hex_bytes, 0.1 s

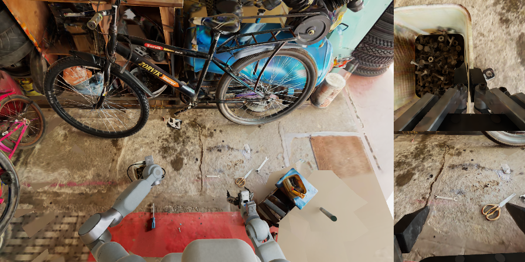R 249 1294 351, -16 59 79, 98 2 19, 101. L -254 1378 485, -20 91 37, 94 8 33, 3. Camera 1521, 2 87 49, 100 -2 0

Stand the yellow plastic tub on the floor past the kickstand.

80080080080080080000083C7B58277E97FE806FFF
